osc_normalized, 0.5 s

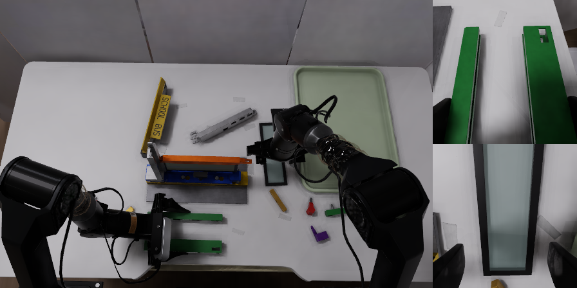R 349 -154 45, 1 0 -100, 7 -100 0, 67. L 164 76 20, -1 -79 -61, -100 2 -2, 93. Camera 32 2 929, 37 0 -93, 2 -100 1

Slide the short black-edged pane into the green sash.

[-0.002, 0.005, -0.104, 0.000, 0.000, 0.000, -0.36, -0.003, 0.000, -0.004, 0.001, 0.004, -0.001, -0.03]
